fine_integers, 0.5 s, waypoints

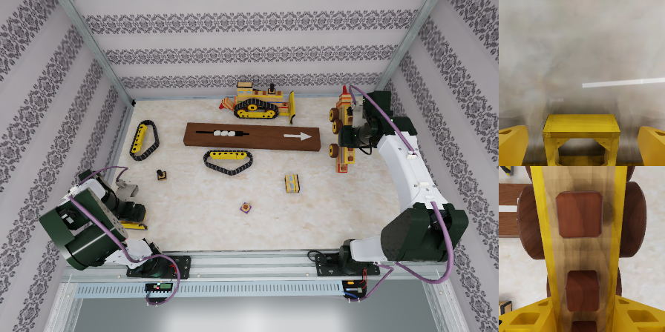R 359 -324 202, 51 -3 -86, -3 -100 2, 31. L 169 443 13, 1 -1 -100, -8 -100 1, 74. Camera -102 2 848, 49 1 -87, -1 -100 -1
35948,-32361,20248,30075,-455,8189,3135,16887,44327,1306,31311,-1304,154,7449

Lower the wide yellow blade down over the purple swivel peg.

35921,-32350,20228,30081,-452,8198,0,16964,44387,1478,31371,-1310,260,7095
